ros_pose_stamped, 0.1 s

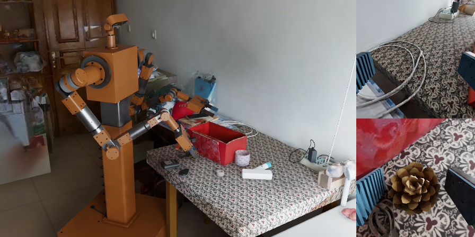R 472 6 34, 53 23 -82, 39 -92 0, 62. L 470 396 141, 93 1 -37, 1 -100 -2, 88. Camera 995 -1672 873, -33 88 -34, 94 35 0
right_pose: {position: {x: 0.4720, y: 0.0056, z: 0.0342}, orientation: {x: -0.934, y: -0.192, z: -0.295, w: 0.061}}
right_gripper: {position: 0.0618}
left_pose: {position: {x: 0.4696, y: 0.3965, z: 0.1410}, orientation: {x: -0.829, y: 0.001, z: -0.560, w: 0.009}}
left_gripper: {position: 0.0880}

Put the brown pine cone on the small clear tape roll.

right_pose: {position: {x: 0.4723, y: 0.0055, z: 0.0296}, orientation: {x: -0.936, y: -0.194, z: -0.289, w: 0.062}}
right_gripper: {position: 0.0625}
